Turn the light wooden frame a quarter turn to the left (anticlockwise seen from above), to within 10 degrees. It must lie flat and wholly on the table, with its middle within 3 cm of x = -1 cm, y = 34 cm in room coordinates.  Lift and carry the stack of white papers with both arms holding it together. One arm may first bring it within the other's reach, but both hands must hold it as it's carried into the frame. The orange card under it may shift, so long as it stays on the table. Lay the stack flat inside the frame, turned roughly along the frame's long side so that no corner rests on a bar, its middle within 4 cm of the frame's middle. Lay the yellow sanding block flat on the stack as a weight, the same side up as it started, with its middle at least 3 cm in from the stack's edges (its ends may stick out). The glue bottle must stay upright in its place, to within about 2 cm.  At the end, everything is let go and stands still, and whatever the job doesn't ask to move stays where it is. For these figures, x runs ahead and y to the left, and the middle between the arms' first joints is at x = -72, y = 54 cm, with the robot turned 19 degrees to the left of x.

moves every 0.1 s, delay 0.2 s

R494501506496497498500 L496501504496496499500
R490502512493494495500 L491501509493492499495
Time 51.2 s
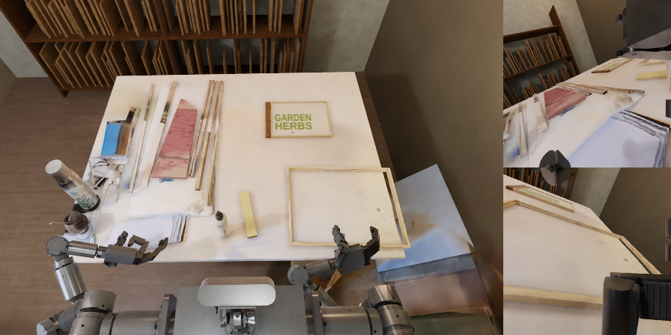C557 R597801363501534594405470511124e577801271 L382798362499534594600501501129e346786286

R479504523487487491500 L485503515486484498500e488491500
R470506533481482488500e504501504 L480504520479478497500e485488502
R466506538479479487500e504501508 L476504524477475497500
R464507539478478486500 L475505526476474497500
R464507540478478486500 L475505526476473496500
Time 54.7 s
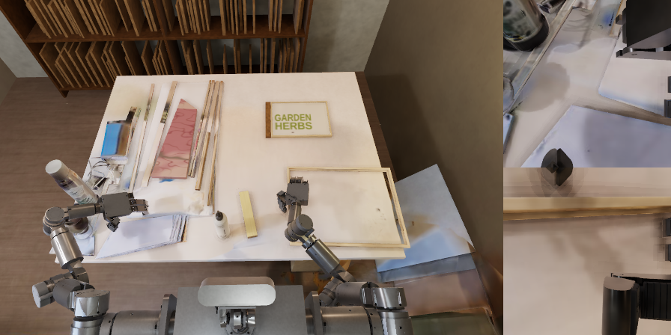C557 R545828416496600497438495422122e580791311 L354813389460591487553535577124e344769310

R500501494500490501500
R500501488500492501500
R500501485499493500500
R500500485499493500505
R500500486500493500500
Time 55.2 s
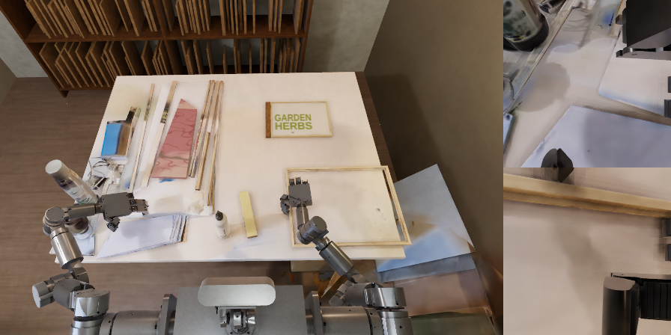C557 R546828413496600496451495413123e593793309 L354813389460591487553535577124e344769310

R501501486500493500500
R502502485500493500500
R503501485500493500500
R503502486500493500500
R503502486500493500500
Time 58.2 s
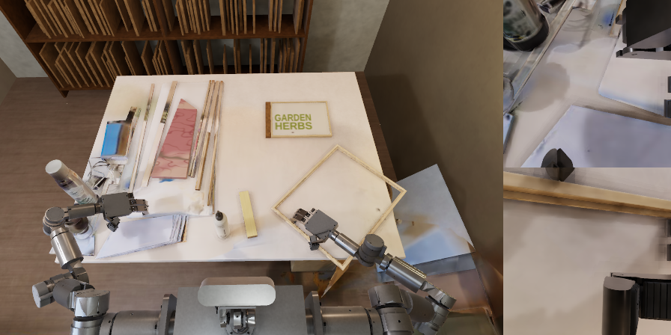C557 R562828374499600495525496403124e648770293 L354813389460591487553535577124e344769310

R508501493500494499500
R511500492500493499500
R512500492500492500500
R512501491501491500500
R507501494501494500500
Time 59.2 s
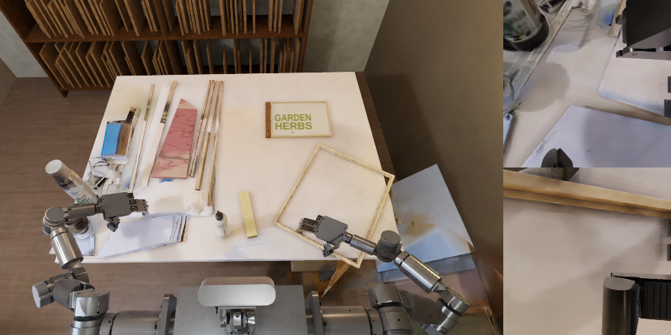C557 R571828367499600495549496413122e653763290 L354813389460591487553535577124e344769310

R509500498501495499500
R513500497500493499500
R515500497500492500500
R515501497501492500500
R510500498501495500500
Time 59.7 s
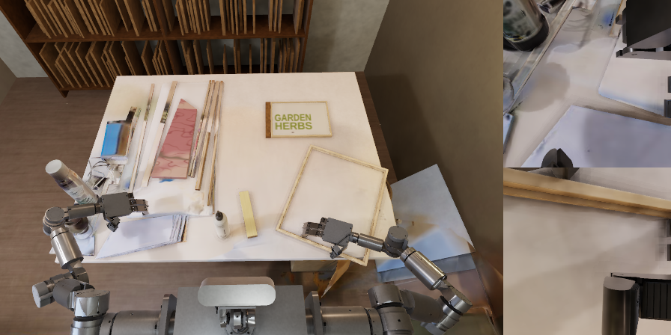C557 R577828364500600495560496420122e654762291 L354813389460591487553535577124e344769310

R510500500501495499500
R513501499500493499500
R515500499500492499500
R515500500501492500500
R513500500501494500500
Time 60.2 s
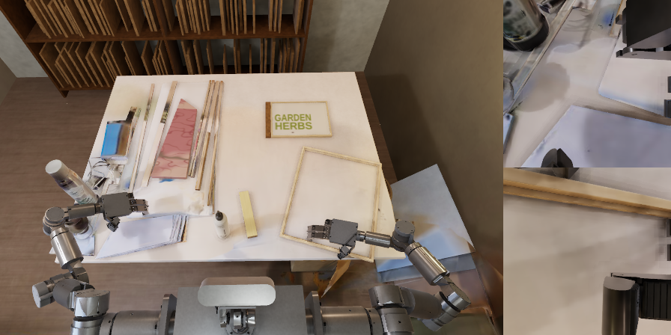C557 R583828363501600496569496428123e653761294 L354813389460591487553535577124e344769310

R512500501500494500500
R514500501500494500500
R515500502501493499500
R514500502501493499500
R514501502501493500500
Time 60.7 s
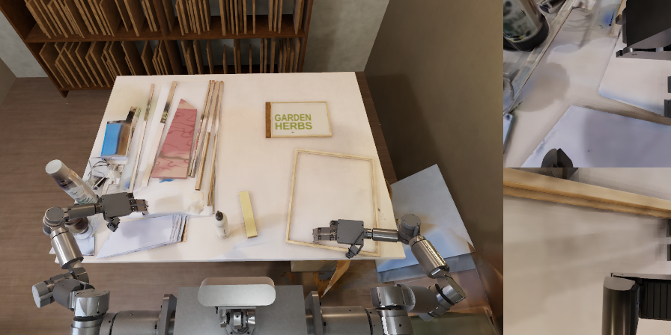C557 R591828363501600496578497438123e651761299 L354813389460591487553535577124e344769310

R510501501500496500500
R505495500500506500500
R503490499500514500500
R502472498500509500500
R501456498
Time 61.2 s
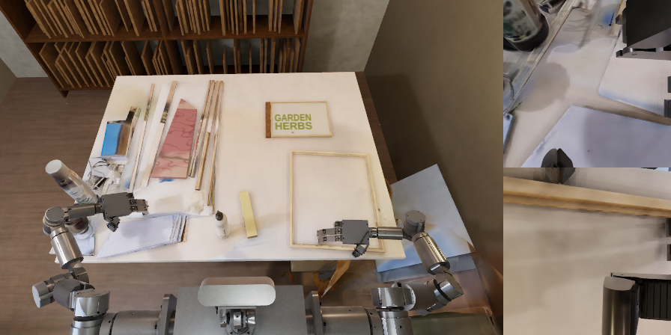C557 R595828363502600497578497438124e651760301 L354813389460591487553535577124e344769310

R492450505
R484453510
R489472508
R498494503
hold
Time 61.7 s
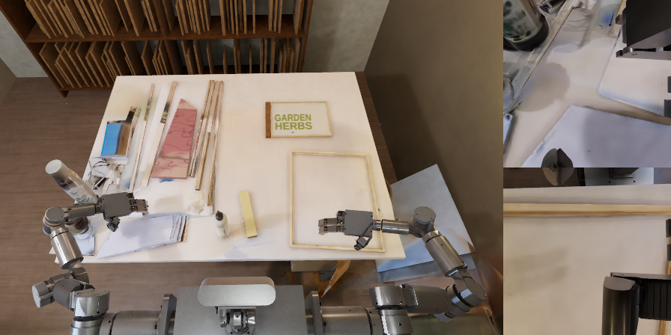C557 R591805365501600497575497434124e658749296 L354813389460591487553535577124e344769310

hold
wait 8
L500504499
L500509499
L500515498
L500520496
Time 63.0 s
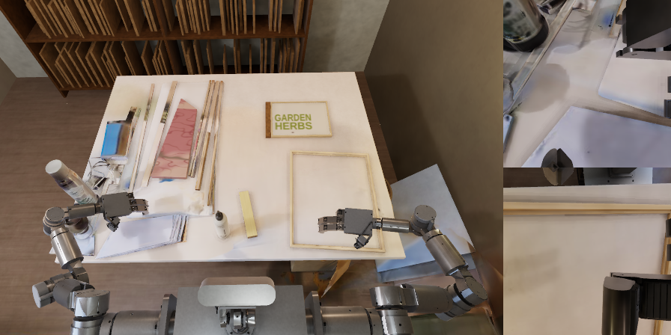C557 R591805365501600497575497434124e658748296 L354814389460591487553534577124e344770310

L501517490499500499500
L502511485
L502506479
L502504475
L502503473
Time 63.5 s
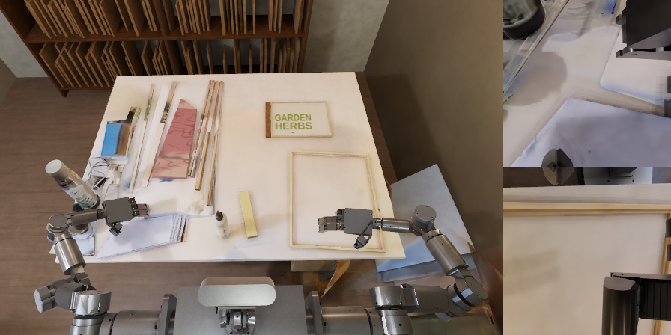C557 R591805365501600497575497434124e658748296 L355820386460591489553533578124e345774306

L502503473
L502502475
L502503476
L501502481
L501502487
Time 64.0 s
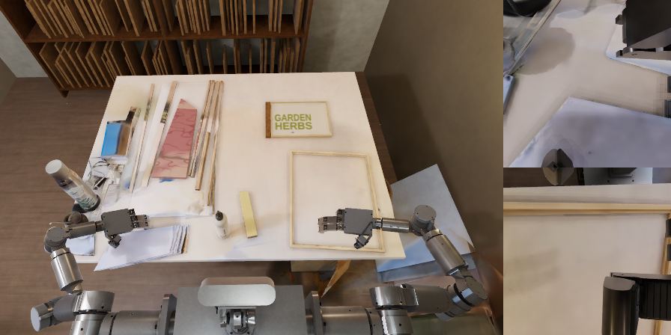C557 R591805365501600497575497434124e658748296 L357821372461591488553533578125e343780293

L501501494
L500501498
L500501499
hold
L500496501
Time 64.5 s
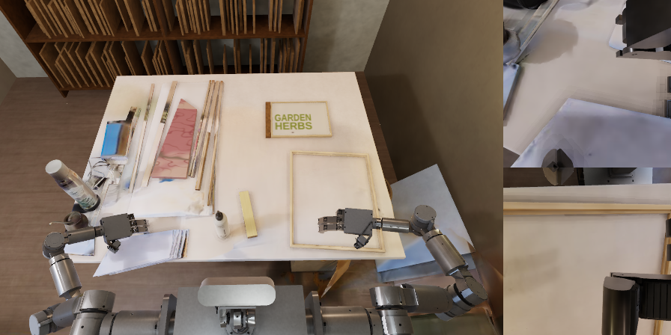C557 R591805365501600497575497434124e658748296 L357822369461591488553533578125e342781289

L500492503
L502486499504504500500
L503481494509508500500
L506484480517516499494
L508489468523523498494
L510495456527526499496
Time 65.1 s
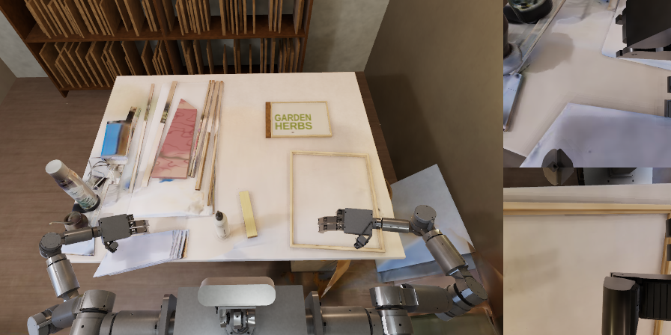C557 R591805365501600497575497434124e658748296 L358816367460592501561526575119e342782286

L511498451529526500494
L511502447528525503496
L510504447529524507495
L508509452528523513491e501493445
L506513457526521518500e499486444
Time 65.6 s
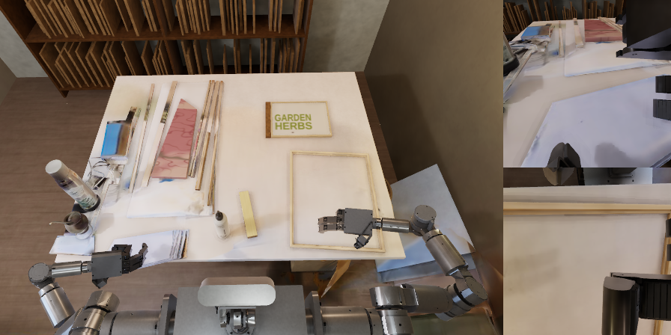C557 R591805365501600497575497434124e658748296 L363813344472571564590497543101e345786265

L501519466522518525492
L497525474520515529500
L490527483518514532493e507485460
L484529487516512535500e508483461
L480524492516512536494
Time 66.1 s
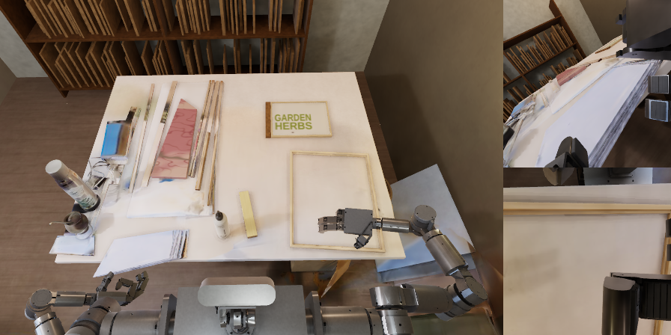C557 R591805365501600497575497434124e658748296 L365821327484524596596525510086e349783241

L476521494515512536500
L476514497514512534495
L477508498513511532500
L484504499510508524500e509487480
L489502499506505516500e502487486
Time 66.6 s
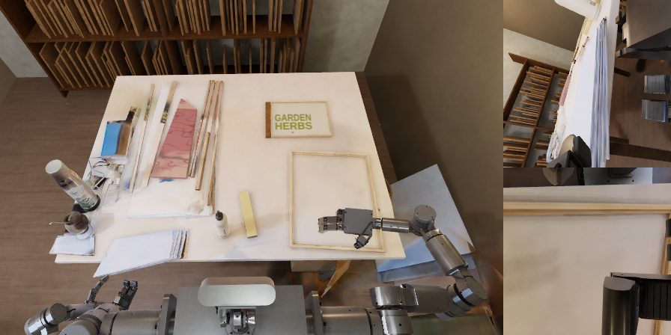C557 R591805365501600497575497434124e658748296 L353831324507487599559580506074e356776224

L495500500502503507500
hold
hold
hold
hold
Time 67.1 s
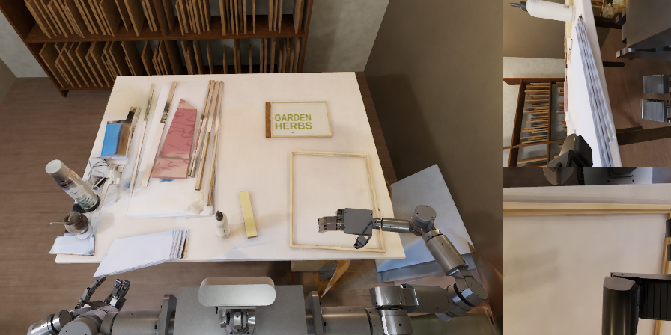C557 R591805365501600497575497434124e658748296 L350832324513483598547588508074e358773220

L501500504
L501500509
L502500517501501500496
L503500524
L503499525500501501491e482505520
L503499523500501501493e482503519
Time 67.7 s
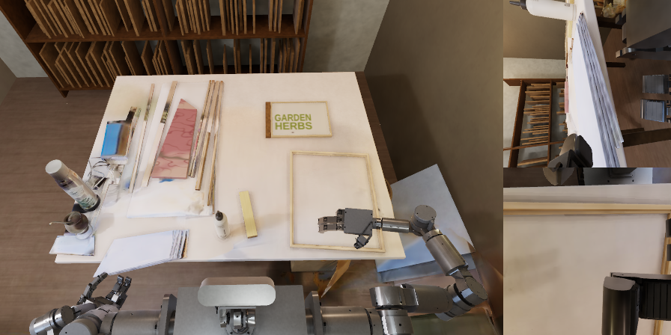C557 R591805365501600497575497434124e658748296 L351832329514483598548587509071e356775223

L503499514501501500482
L501500507501501500482
L500500503500500500483
L500500501500500500480
hold
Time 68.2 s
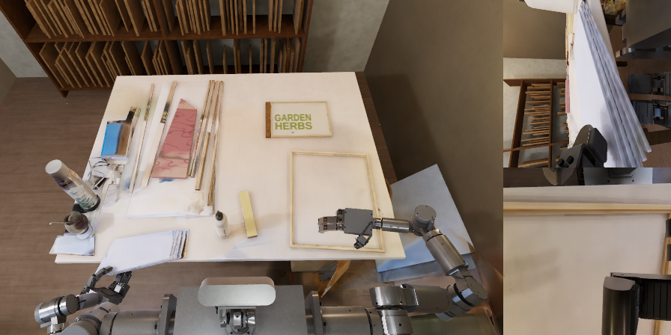C557 R591805365501600497575497434124e658748296 L351832337515482597547588509027e350777230

hold
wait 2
L500495500500500500491
L500491500500500500491
L500483500500500500485
L500476500500500500485
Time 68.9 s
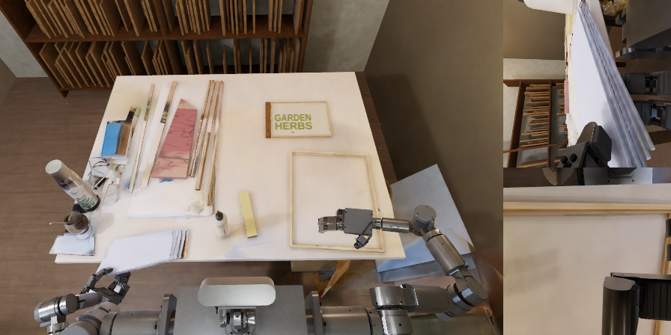C557 R591805365501600497575497434124e658748296 L352831337515483597547588508026e350777231

L501479500500500500485
L501485500
L500493500
hold
hold
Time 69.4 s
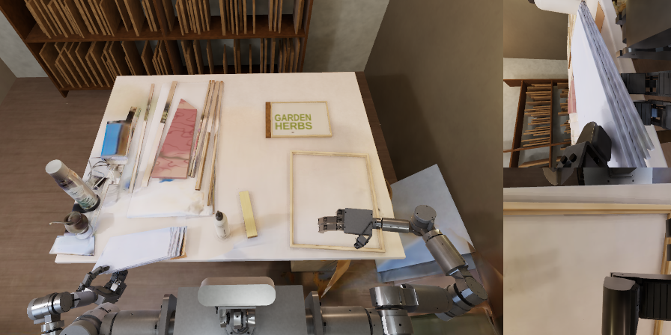C557 R591805365501600497575497434124e658748296 L352822337515483597547588508026e348776231

hold
hold
Le509510504
Le520521507
Le524524510
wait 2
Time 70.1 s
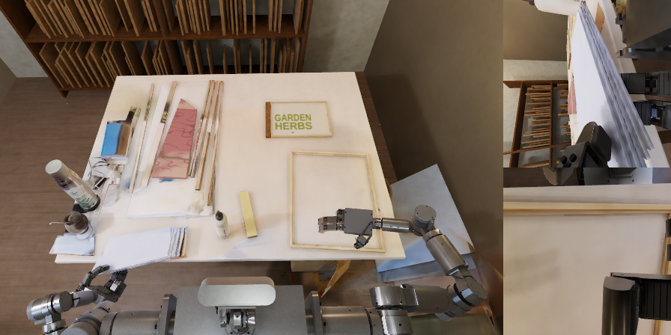C557 R591805365501600497575497434124e658748296 L351822337515484597547588507026e351780233

hold
hold
hold
L500497505
L500494510500500498490
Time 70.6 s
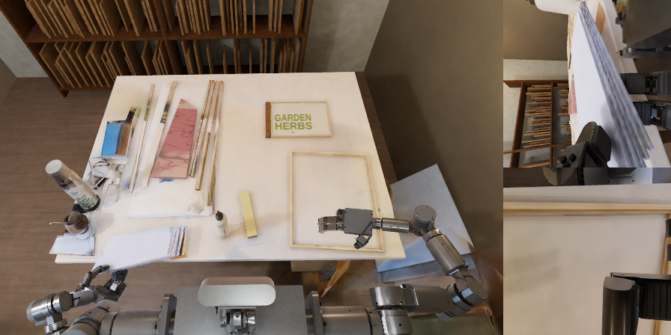C557 R591805365501600497575497434124e658748296 L352822337516483597547588507026e353782235

L499488521500500496490
L499483529501500495490
L500481538502500496490
L500482543501500496490e474496545
L501481548501501497490e474492549
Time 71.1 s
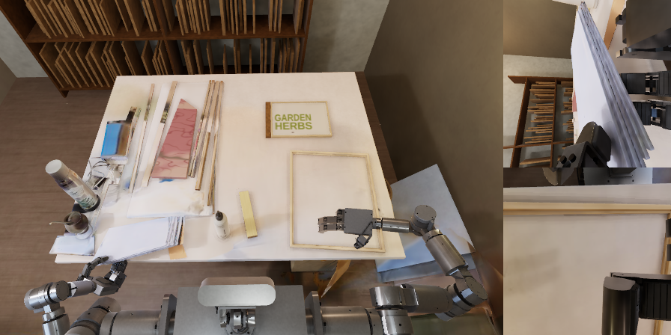C557 R591805365501600497575497434124e658748296 L351816347513482597552585509026e348784245

L502482549501501498490
R497498502501498500500 L504477546501500497490
R494497503501495499500 L505471543501500497490
R481491511505486497500 L509462538501501497490
R470485517508478496500 L513456533500501497490
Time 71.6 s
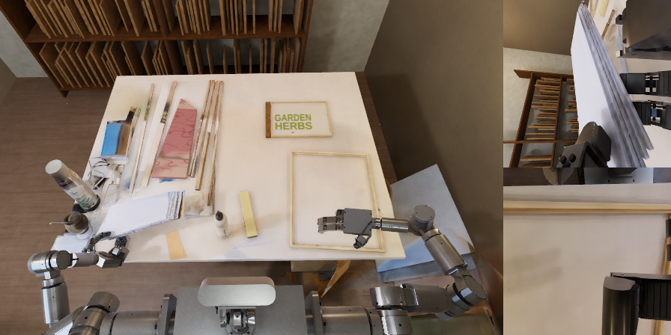C557 R590805366502600498577497436124e655749301 L352805373511480597558581510026e335777271

R461479522511471494500 L517453528500500497490
R457478524512467492500 L520453525501500498490
R459477521516468490500 L530457518500500499490
R464479516519470488500 L538460511500500501490
R471482511521473486500 L545462506500501503490
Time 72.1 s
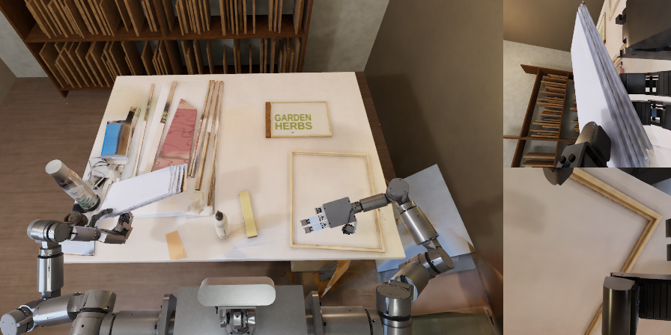C557 R571796375510597521598494481124e641749324 L361783387506481598561578511026e330764293

R473482509523475485500 L549463503499500504490
R475483508523475485500 L552464502499499504490
R475483508523475485500 L553462502500500504490
R475483508524475485500 L553462503500500503490e539475550
R475483508524475485500 L553464502500500503490e541468545
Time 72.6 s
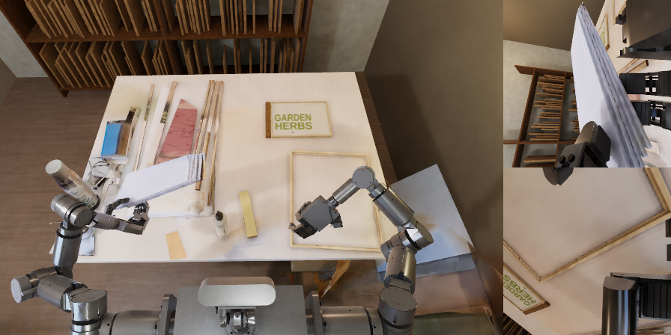C557 R559789379515579560594470516124e627740338 L383768388506485599556582509026e338755314

R474481508523475485500e468495515 L554469504500501504490
R473480507523475485500e465499514 L556475505499501504490
R469476507524475485500 L559482505498501504490
R467471507524475485500 L560486507498501505490e553472523
R464467507524475485494e459489510 L561487508498502505490
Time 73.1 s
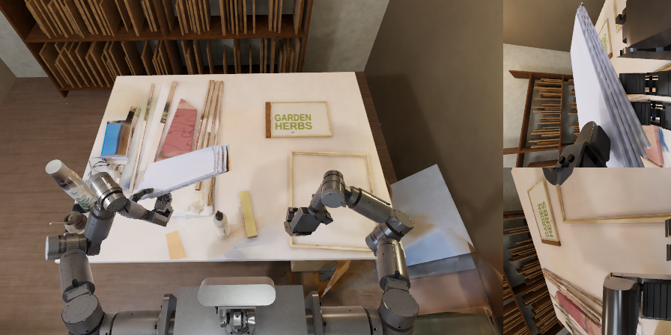C557 R545779383496543590568435534124e611734345 L410755390505489599551586507026e363743335

R464466507523475485494e458493507 L561487508498502504490
R463466507523475485500 L560489506498501504490
R464465507524475486500 L560489504498501504490
R468469505521478488496e461516499 L558491499498500503490
R472475504518482489500e464520497 L555491494498500503490
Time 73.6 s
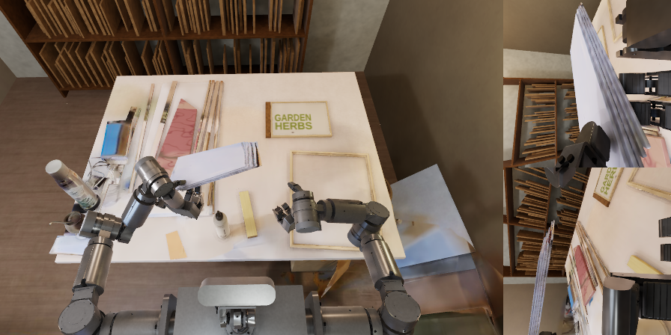C557 R527762387458508590532408523115e592728349 L440750395505494600545589503026e393733342

R480482503511489493500 L554491489498500503490
R488488502506495497500 L552491486
R490488500502498499500 L549493485
R488485500 L546494486499500501490
R489486500 L534494489
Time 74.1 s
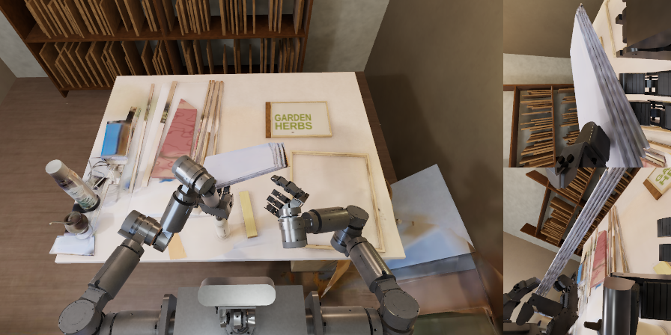C557 R516752388438495578515401506111e578732348 L468747392504497600543590501027e425729335

R491489500 L523495492
R495494499 L511497495
R498498499 L504497497
L501498498
L501498498
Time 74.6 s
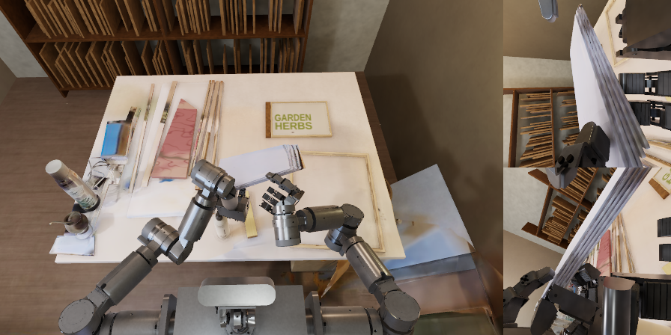C557 R511747388438495578515401506111e573729348 L480746389504498600542591500027e439725326

L501498498
L501498498
L501498499
hold
hold
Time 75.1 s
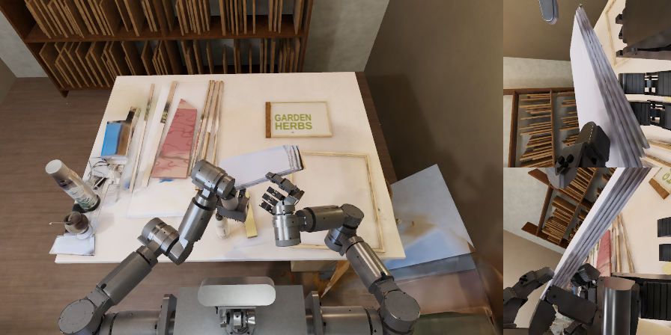C557 R511747388438495578515401506111e573729348 L480746389504498600542591500027e440725326

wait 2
R498501504500500500493
R496501508500499500493
R493502515500498499486
R489502520499498499486
R488502522499498500485
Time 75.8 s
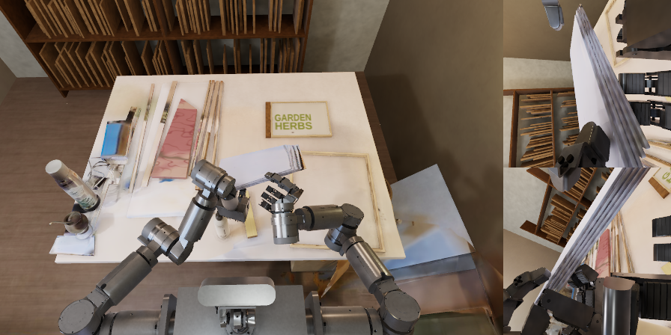C557 R511748390437496577514401507096e573728347 L480746388504498600542591500027e440725326

R488502521500498500485
R492501515500499500478e490505497 Le505503496
R495500510500499500483e490509497 Le505503495
R498501504500500500461
R499500501500500501465
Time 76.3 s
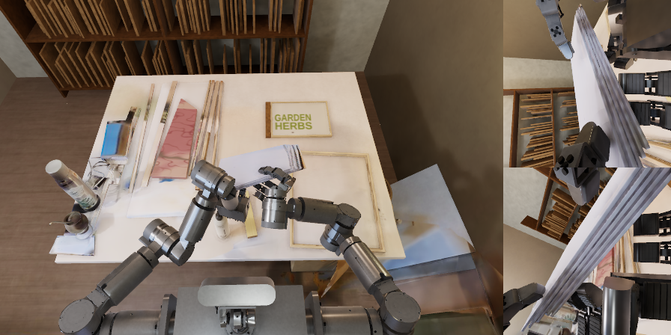C557 R504748400434497575514401508047e570726347 L480745389504498600542591500027e441725325

hold
hold
hold
hold
R500500500500500500489
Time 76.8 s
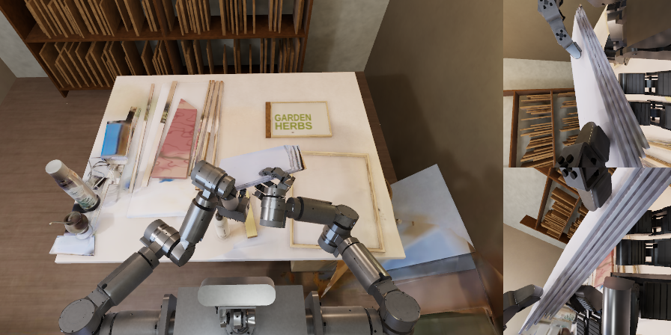C557 R505748401434497575513401508022e569728346 L481745388505498600542591500027e441725325

R500500500500500500489
R500500500500500500489
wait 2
L500500500500500500514
hold
L499500500500500500529
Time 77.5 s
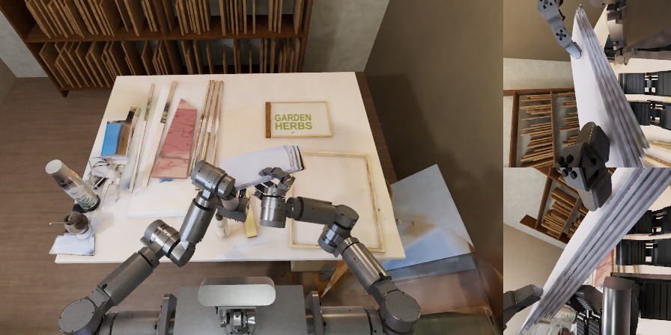C557 R505748401434497575513401508022e569728346 L481745388505498600542591500027e441725325

Re494507498 L499500500501501500522
Re493509498 L497499500504507499524
L495498500506512498517
L491499500510519498511
L490497500514525497505
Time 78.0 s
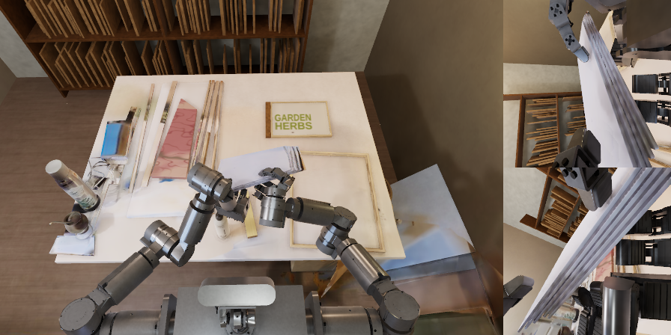C557 R504749400433497574513401509021e568730346 L481744389511492599544590502054e438729326

L488498499515527497505e443534528
L487498499515529498500
Re495506498 L489499500513524497496
Re494506498 L490500500511520497495
L494500499507512499478
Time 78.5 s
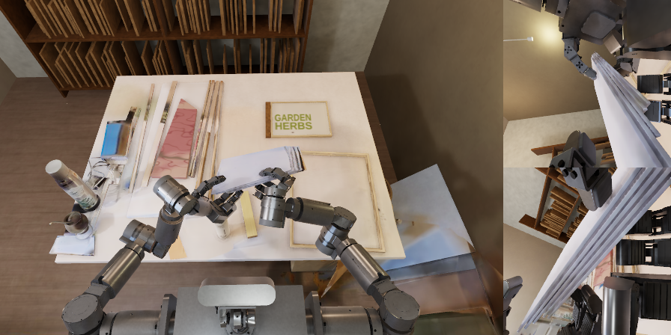C557 R505749401433498574513401509021e567730346 L476741389552468579549587502063e417746336

L496501500503505500484
L500501499501503500481e490500503
L501501498500501500473e493499502
L500501498500501500491
L500501498500501500491
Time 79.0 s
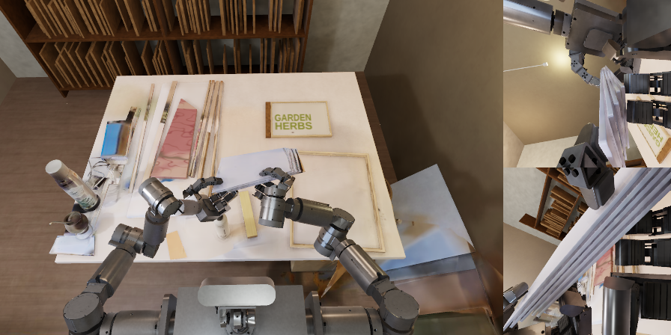C557 R505749400433498574513401509020e566732345 L474741389563460566552585501032e407752337

L500501498500500501491
hold
hold
hold
hold
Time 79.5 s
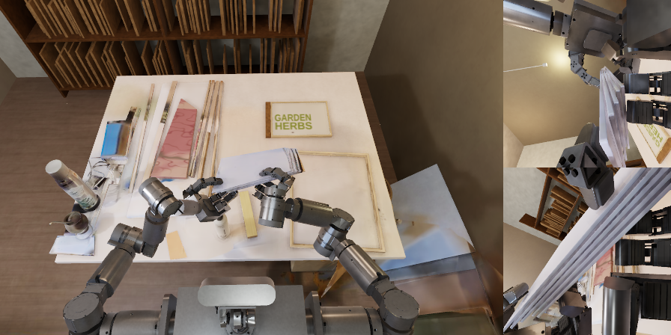C557 R504749400433498574513401509020e566732345 L474741389564461566552586501032e407751338

R506500500 L505500499
R511500499499500499490 L510500499
R520501497 L520501497499500499490
R528502496498499499490 L528502495
R531506495 L532504494498499499490
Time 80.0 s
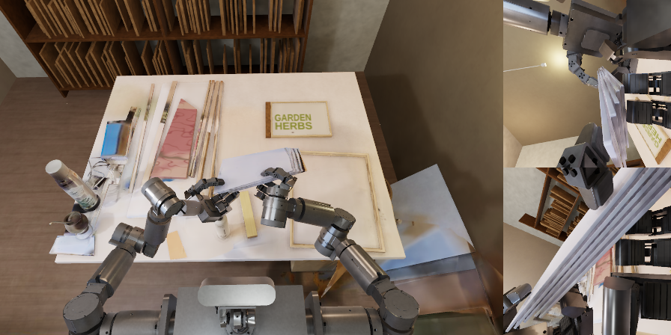C557 R507749400433498574513401509021e569733346 L476742388564461567551586501031e409751337

R532509495498499499490 L533506494
R532512495497499499490e536503504 L533511494498500499490
R532516495497499499490e539502504 L532514494498500499490
R531520495 L531518494498499499490
R529523495498499499490 L530522494
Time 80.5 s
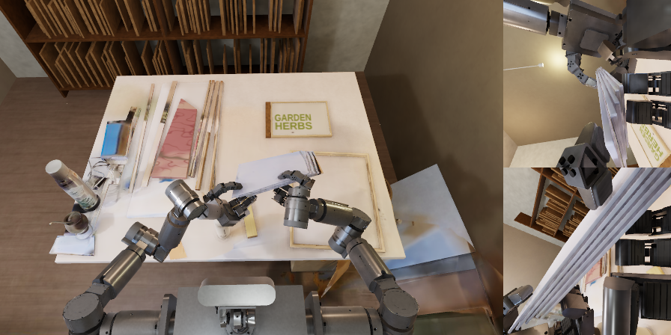C557 R525753397432502573511401513021e585738348 L494747385562463569553585498030e420751333

R528526495497499499490e535512496 L528525494498499499490
R528528495e536511494 L527527494
R527531495498499499490 L527530494498500499490
R525534495497499499490 L526532495497500499490
R524535495497499499490 L524533495
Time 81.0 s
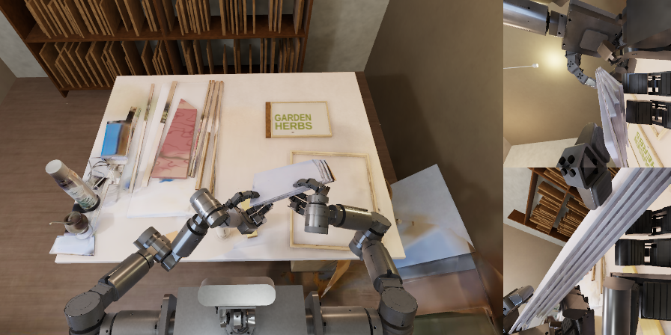C557 R540767395431505572510402517022e602745346 L509761383560464571554584496030e427755327

R523535495 L523534494498499499490
R522536495498499499490 L522535494
R521537495497499499490 L521535494498499499490
R520537494497499499490e515528481 L520534494
R519536494e512530479 L518534494498499499490
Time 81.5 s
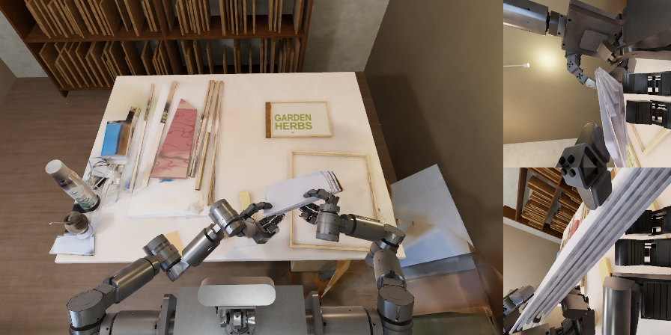C557 R551784393430509571508402521022e614754339 L520778380559466573555583494030e431759321

R516535494498499499490 L516534495
R515535495497499499490 L516533495498499499490
R514533495e506522481 L514530495497499499490
R512531494498499499490e502525480 L512529494
R509528494 L509526495498499499490
